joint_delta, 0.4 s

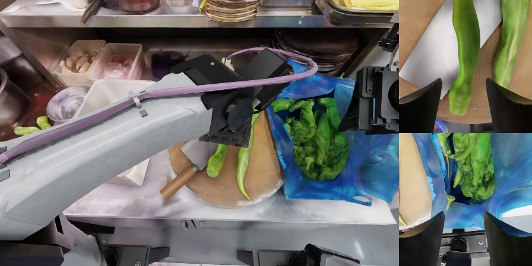R joints -13 76 93 -78 -4 -7, 254 -302 278, 49 -5 -87, -10 -100 0, 50. L joints -52 105 101 -62 -21 -38, 281 -49 184, 51 -7 -86, -16 -99 -1, 56. Camera 53 -6 564, 53 4 -84, 3 -100 -2

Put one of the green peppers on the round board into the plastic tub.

R500500500500500500501 L513534468577503503499
